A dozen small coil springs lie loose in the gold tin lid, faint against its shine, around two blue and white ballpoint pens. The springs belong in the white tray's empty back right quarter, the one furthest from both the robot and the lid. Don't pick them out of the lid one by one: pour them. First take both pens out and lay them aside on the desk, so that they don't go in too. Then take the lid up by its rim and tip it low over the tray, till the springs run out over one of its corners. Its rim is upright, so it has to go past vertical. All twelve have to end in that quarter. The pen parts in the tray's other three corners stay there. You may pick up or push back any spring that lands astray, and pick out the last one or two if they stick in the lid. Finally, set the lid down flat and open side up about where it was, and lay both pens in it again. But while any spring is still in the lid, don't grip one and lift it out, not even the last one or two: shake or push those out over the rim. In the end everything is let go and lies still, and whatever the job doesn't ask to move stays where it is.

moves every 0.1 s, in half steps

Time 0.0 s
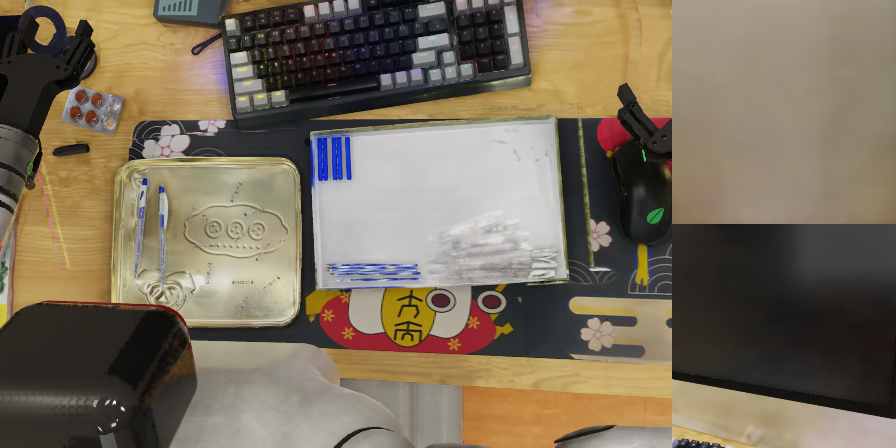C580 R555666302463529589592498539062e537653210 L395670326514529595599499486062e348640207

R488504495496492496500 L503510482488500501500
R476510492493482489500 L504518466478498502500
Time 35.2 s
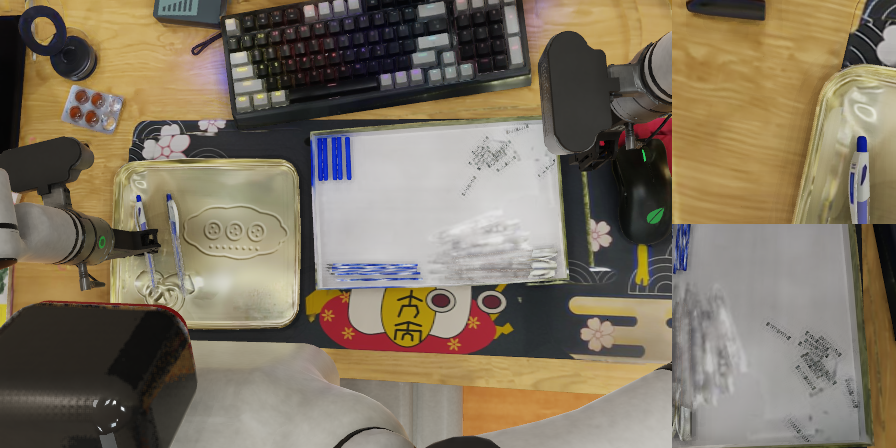C580 R541694295482598499494500600060e564612244 L405711263500600500598500521016e356636251

L502492498500500500513
L502488500
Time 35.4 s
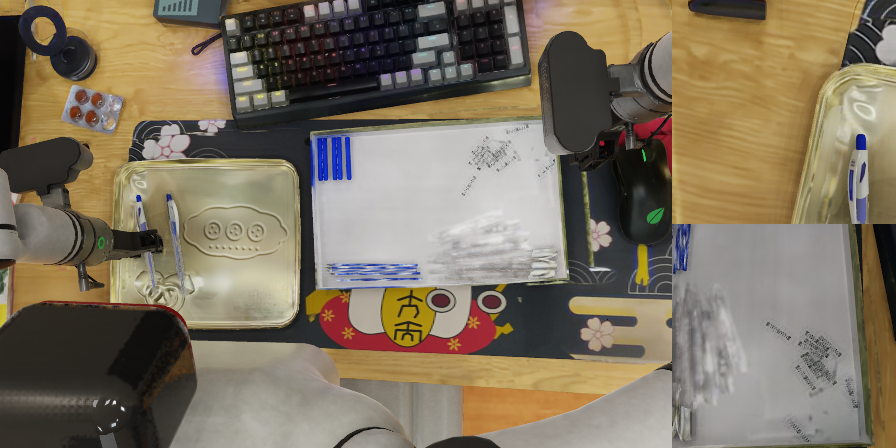C580 R541694295482598499494500600060e564612244 L406710263500600500598500521024e356635251

L500462502
L496436506
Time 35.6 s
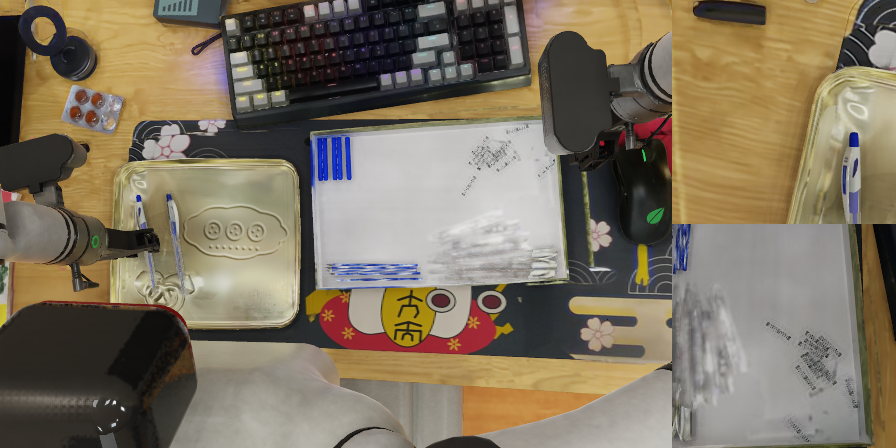C580 R541694295482598499494500600060e564612244 L406705263500600500598500522024e355633253

L465426520500502500527
L438424530500502500527
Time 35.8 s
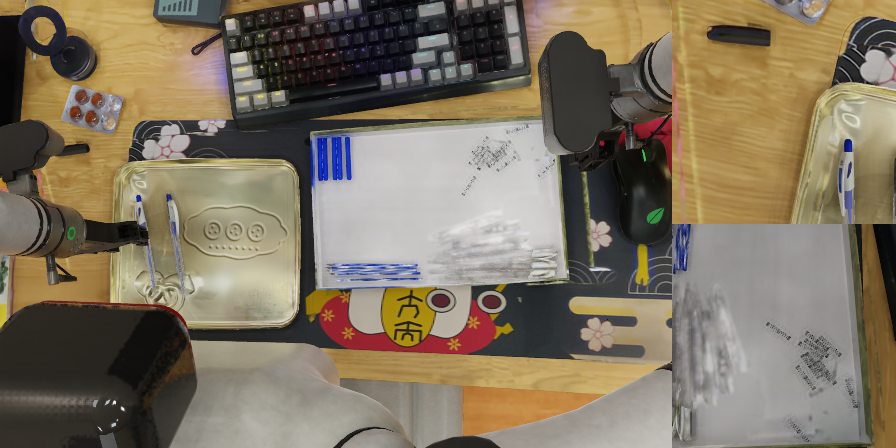C580 R541694295482598499494500600060e564612244 L402697265502600500598498521041e353629254

L434444523502498504529
L451466511500498504515
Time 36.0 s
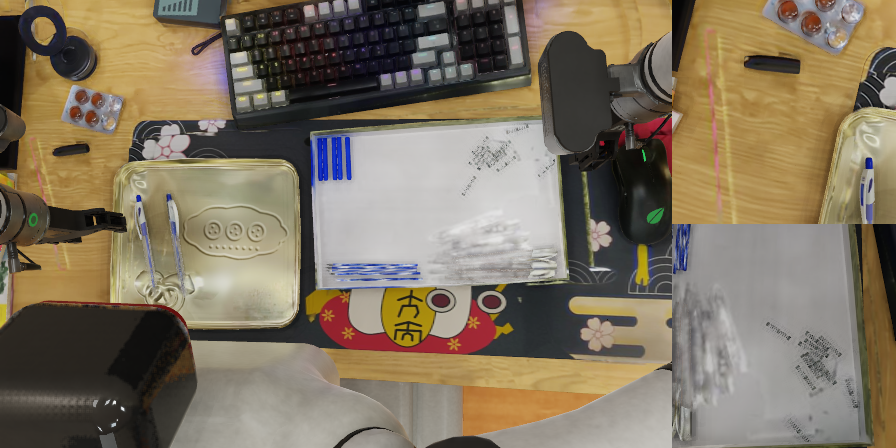C580 R541694295482598499494500600060e564612244 L397692268501600500598499521057e349624253

L476486502500500502508e478472492
L490496501e488482497
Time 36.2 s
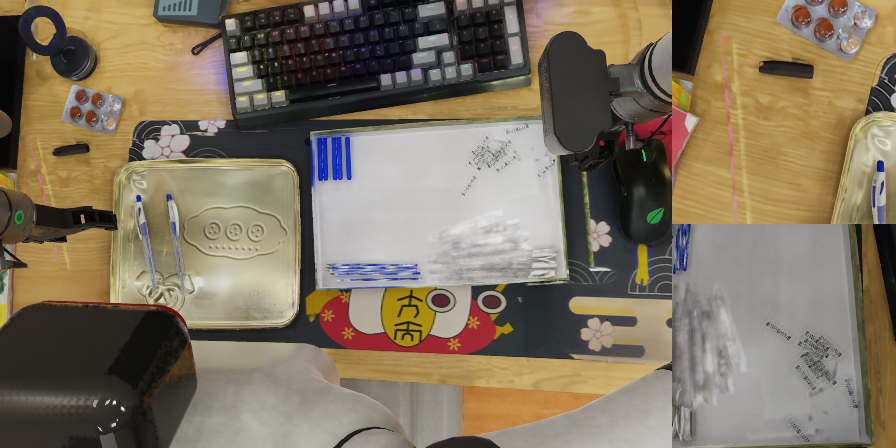C580 R541694295482598499494500600060e564612244 L394691268500600500598500521061e347621253

hold
hold
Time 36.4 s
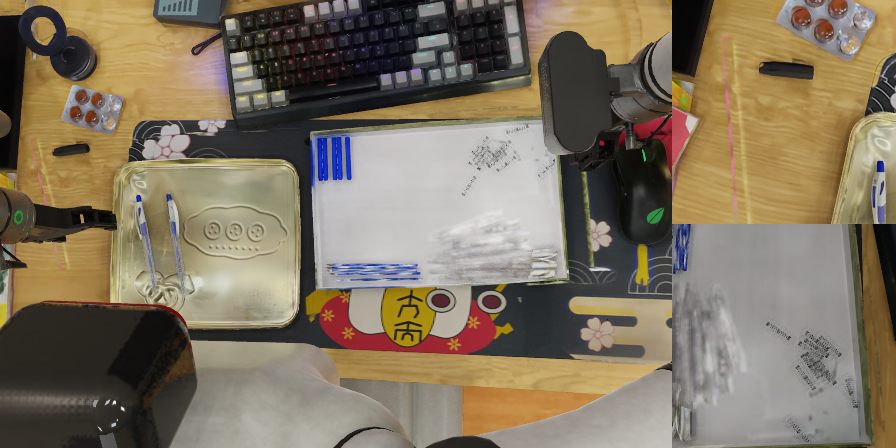C580 R541694295482598499494500600060e564612244 L394691268500600500598500521061e347621253

hold
hold
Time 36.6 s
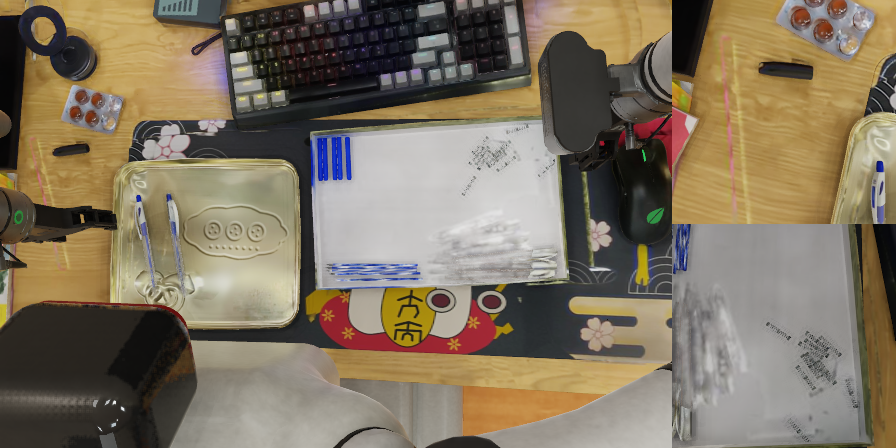C580 R541694295482598499494500600060e564612244 L394691268500600500598500521061e347621253

hold
hold
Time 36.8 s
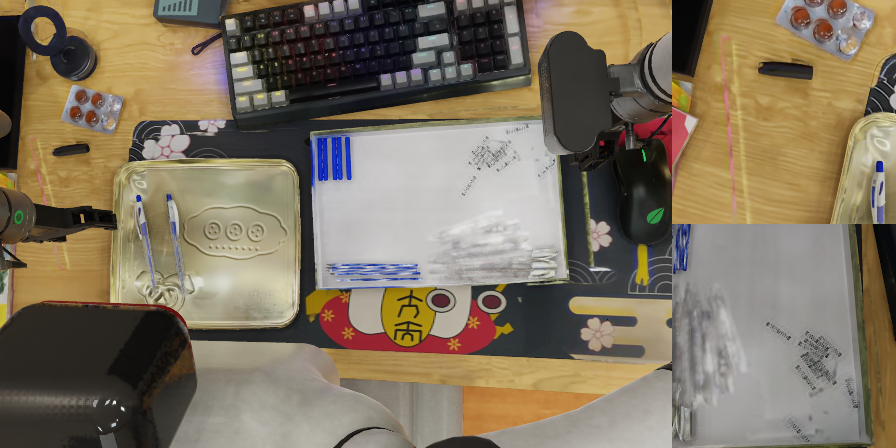C580 R541694295482598499494500600060e564612244 L394691268500600500598500521061e347621253

hold
hold
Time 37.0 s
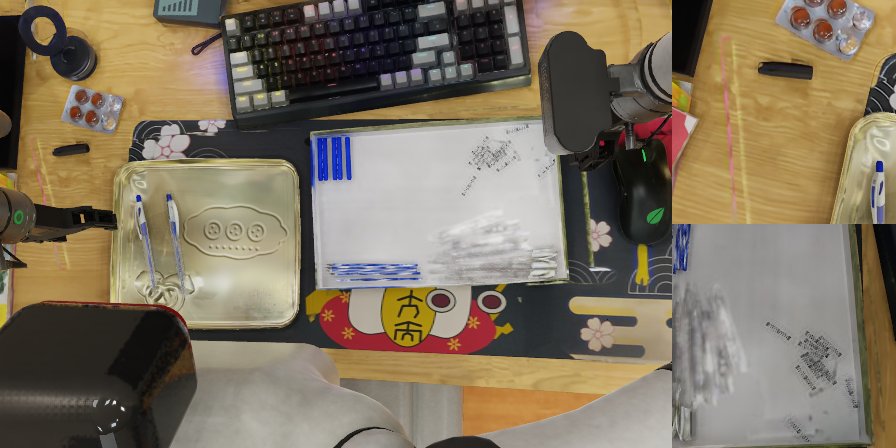C580 R541694295482598499494500600060e564612244 L394691268500600500598500521061e347621253

hold
hold
